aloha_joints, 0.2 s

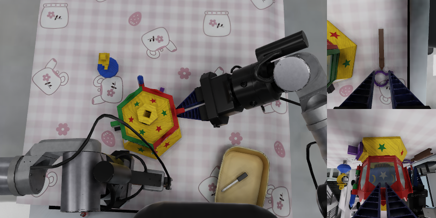R joints -40 -35 23 -85 -94 82 16, 340 -17 113, -17 75 -64, -97 -22 0, 11. L joints -41 56 -59 -142 54 84 97, 180 95 54, -2 -26 -97, -100 7 1, 29. Camera 162 15 968, 21 1 -98, 3 -100 0
[-0.713, 0.978, -1.028, -2.471, 0.948, 1.460, 1.691, 0.28, -0.695, -0.608, 0.408, -1.477, -1.643, 1.433, 0.273, 0.11]

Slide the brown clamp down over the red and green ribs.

[-0.701, 0.959, -1.049, -2.448, 0.915, 1.451, 1.699, 0.29, -0.695, -0.608, 0.408, -1.477, -1.643, 1.433, 0.273, 0.00]
